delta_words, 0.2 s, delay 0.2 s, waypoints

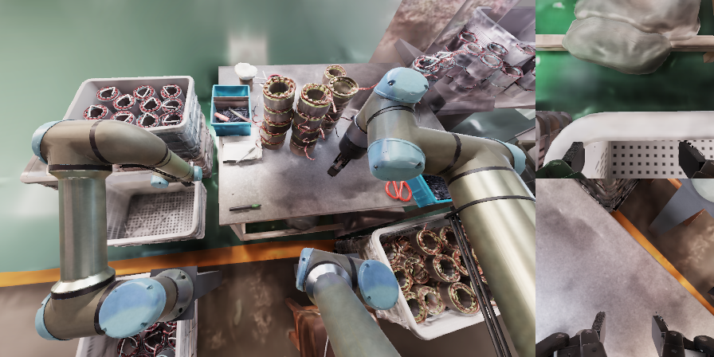R 253 512 287, 1 100 1, -65 1 -76, 48. L -414 1048 484, 23 97 2, 11 -1 -99, 87. Camera 1496, 5 90 43, 100 -5 0

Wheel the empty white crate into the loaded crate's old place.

R right 0 tipaway 0 open 1 L right 27 away 4 ccw 1 tipleft 1 open 1
